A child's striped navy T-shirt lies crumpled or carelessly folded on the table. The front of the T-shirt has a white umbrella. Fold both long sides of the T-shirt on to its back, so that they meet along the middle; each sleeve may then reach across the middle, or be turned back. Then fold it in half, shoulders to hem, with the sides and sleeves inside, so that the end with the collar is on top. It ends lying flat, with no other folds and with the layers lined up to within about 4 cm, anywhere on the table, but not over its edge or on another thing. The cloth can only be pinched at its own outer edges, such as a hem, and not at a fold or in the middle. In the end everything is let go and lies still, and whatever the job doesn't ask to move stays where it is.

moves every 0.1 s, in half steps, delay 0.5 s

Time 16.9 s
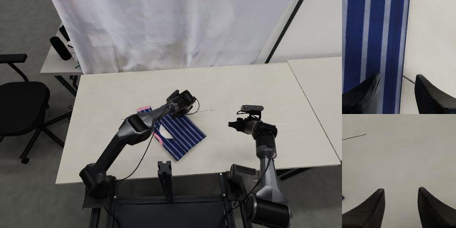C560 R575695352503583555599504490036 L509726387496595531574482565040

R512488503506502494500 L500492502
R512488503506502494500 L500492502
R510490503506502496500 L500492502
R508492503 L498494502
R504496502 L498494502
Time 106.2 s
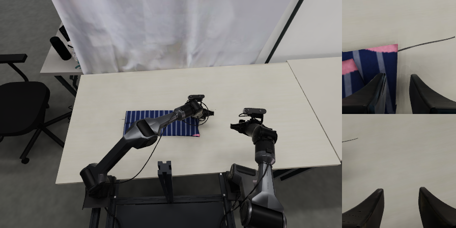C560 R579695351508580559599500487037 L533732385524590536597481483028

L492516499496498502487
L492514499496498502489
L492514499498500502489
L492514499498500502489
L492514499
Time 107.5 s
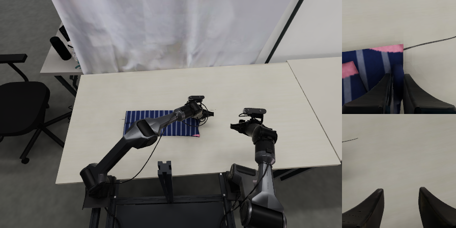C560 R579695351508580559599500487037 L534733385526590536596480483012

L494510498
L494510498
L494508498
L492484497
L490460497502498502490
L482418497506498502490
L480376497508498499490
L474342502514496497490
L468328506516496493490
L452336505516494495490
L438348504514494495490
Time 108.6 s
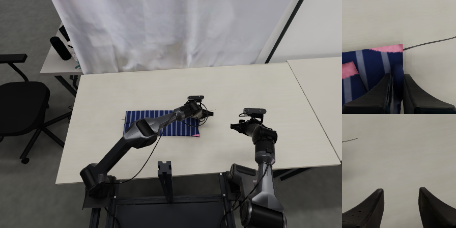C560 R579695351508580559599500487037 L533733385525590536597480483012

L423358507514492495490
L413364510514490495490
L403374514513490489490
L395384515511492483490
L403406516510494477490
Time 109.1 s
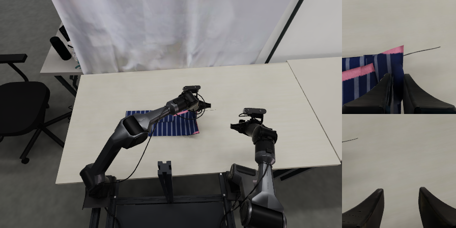C560 R579695351508580559599500487037 L525709385524588541597481485012

L419422515510496473490
L429432513510498473490
L459444509509500481490
L457450509509500481490
L447452509509500479490
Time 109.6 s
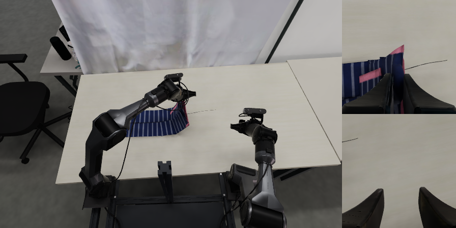C560 R579695351508580559599500487037 L504689387523585546597478492012

L433454508510500477490
L453454509511500481490
L453458511511500481490
L445464510511498479490
L431468512512498475490
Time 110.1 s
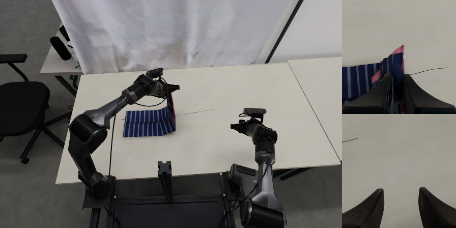C560 R579695351508580559599500487037 L489684389531582547594466496012

L453466511511498481490
L455472511511500485490
L447478511511498485490
L433486512511498485490
L453480513513498489490
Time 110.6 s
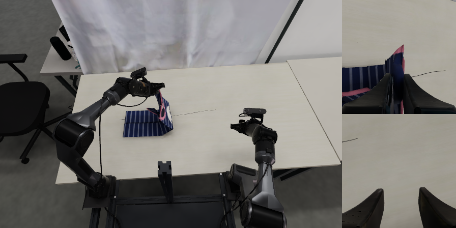C560 R579695351508580559599500487037 L475683390540578548589455499012

L457488513513500491490
L451496513512502493490
L439506514510502493490
L457498513510502495490
L465510510508504497490
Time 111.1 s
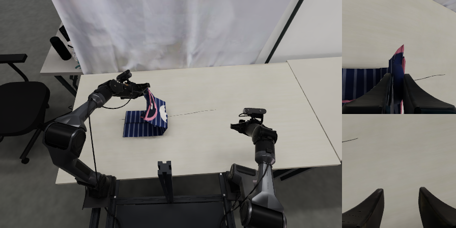C560 R579695351508580559599500487037 L461686391546574549584446503012

L466526504506506496490
L456540503506506498490
L470524504506504498490
L476526504506504494490
L476534506507506490490
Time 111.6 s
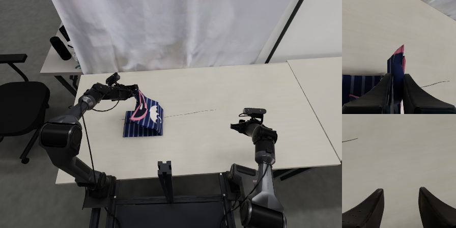C560 R579695351508580559599500487037 L449691394548570553582443503012

L470548504507506486490
L482528505507506488490
L488524493507504486490
L493524484507504486490
L495528478507504484490
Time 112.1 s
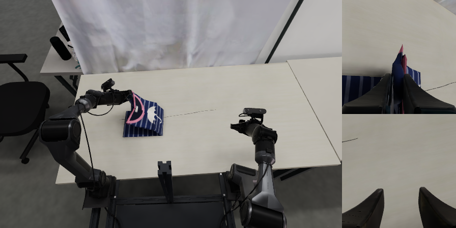C560 R579695351508580559599500487037 L440701393549570553581441503012

L495524482507502486490
L501508492507504490490
L502500494507504492490
L507494492506502494490
L509494491506502496490
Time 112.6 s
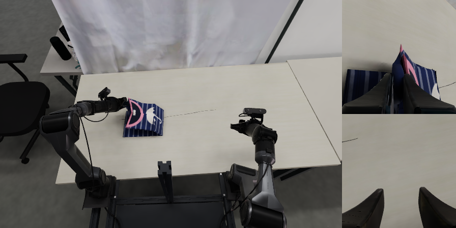C560 R579695351508580559599500487037 L434713390554566552576435504012

L509492493506502496490
L506490496506502496490
L506490496506502496490
L506490496506502496490
L508490499506502496490
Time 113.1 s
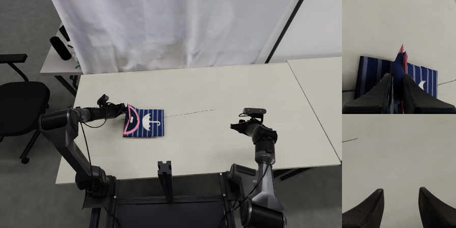C560 R579695351508580559599500487037 L432719386556565552573432506012

L510486503508504497490
L510482507508504497490
L509480509508504497490
L511480509508504497490
L511480509508504497490
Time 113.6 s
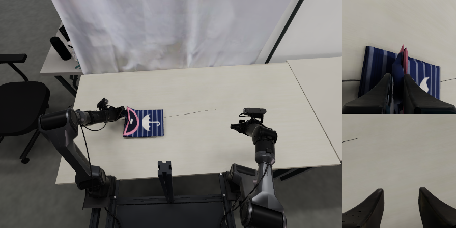C560 R579695351508580559599500487037 L432721383555565552573432508012

L511480511508504497490
L507482509506504498490
L505486508
L503488508
L502490506
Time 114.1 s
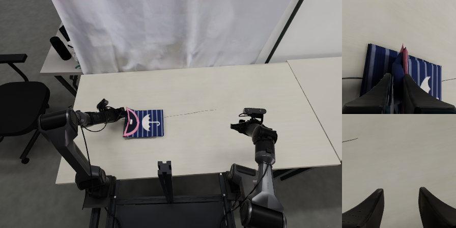C560 R579695351508580559599500487037 L431721382555565552573432508012

L502494504
L502496502
hold
hold
hold
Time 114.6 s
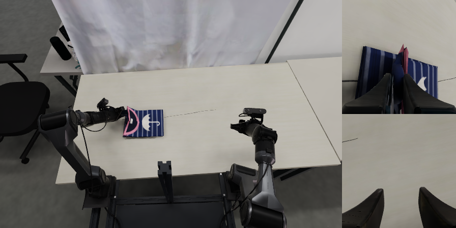C560 R579695351508580559599500487037 L432720383556563553572431506012

hold
hold
hold
L486504497500500500527
L472506496500500500527
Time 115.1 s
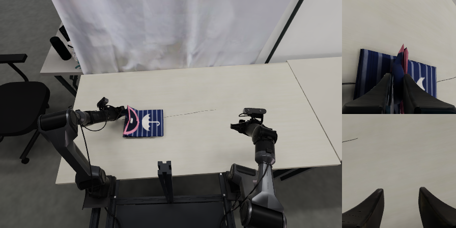C560 R579695351508580559599500487037 L432719383556563553572431505012

L452512493500500500519
L434522492
L455498487
L479470485498504502500
L499440460491508509500
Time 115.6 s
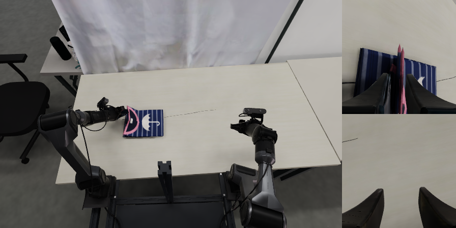C560 R579695351508580559599500487037 L432719383557563553572431505026

L500424438487510519500
L491438421484506529500
L483460415484502533500
L482484431486498527500
L470494434488494533500
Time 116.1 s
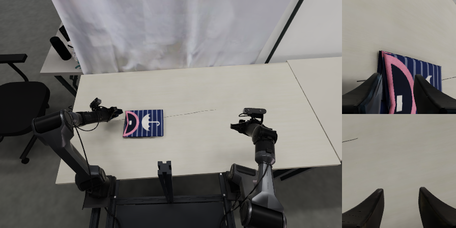C560 R579695351508580559599500487037 L424717381556564553573432504037

L460492431492490538500
L467496452494490530500
L461496453498488532500
L453494451502486536500
L443488446505482540500
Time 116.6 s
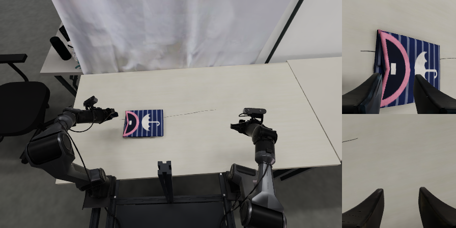C560 R579695351508580559599500487037 L422704367546576545585447504037

L441488452507482541500
L454492469506486530500
L459492477508488525500
L465492482509490523500
L467492484511490521500
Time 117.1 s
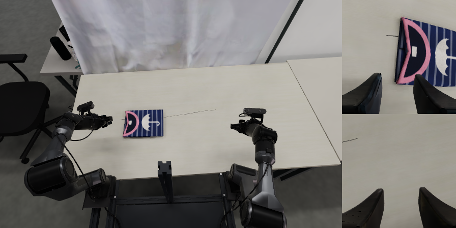C560 R579695351508580559599500487037 L414700354521586546595471510037

L471492488509490519500
L476494492507492512500
L480496497507494510500
L482496497507494510500
L480494497509492511500
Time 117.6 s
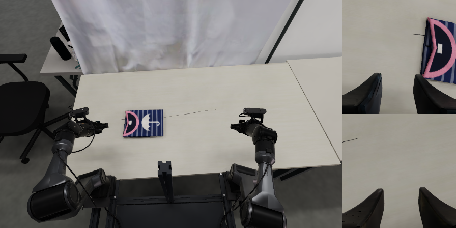C560 R579695351508580559599500487037 L407698348503586550598487515037

L480494497509494511500
L482494497509494511500
L486496501508496507500
L490500503506496504500
L494500506
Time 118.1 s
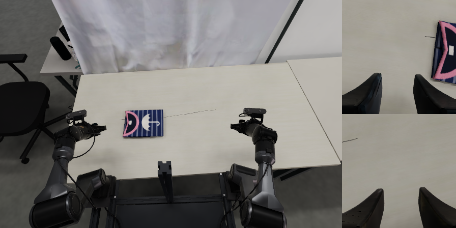C560 R579695351508580559599500487037 L404696346494585553598495519037

L494500506
L496500506
L496500506
L496502506
L498502504
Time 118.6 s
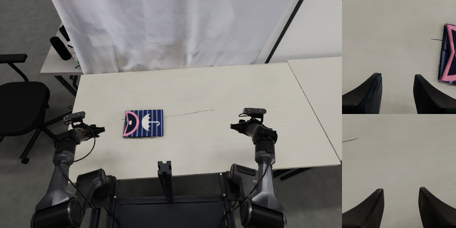C560 R579695351508580559599500487037 L402695344489583555598499521037

hold
hold
hold
hold
hold
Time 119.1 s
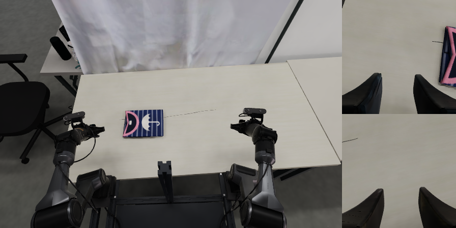C560 R579695351508580559599500487037 L401695345488582556598499521037

hold
hold
hold
hold
hold
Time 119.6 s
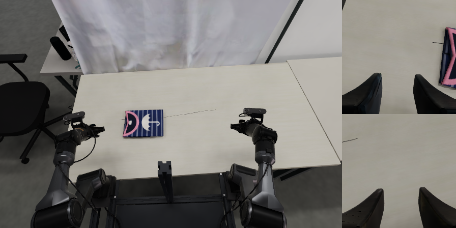C560 R579695351508580559599500487037 L401695345488581557598499522037

hold
hold
hold
hold
hold
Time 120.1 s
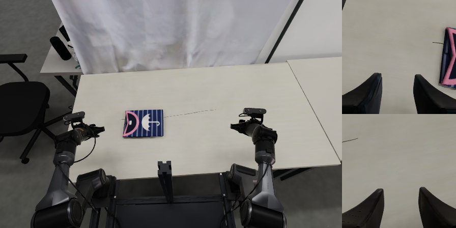C560 R579695351508580559599500487037 L401695345488581557598499522037

done
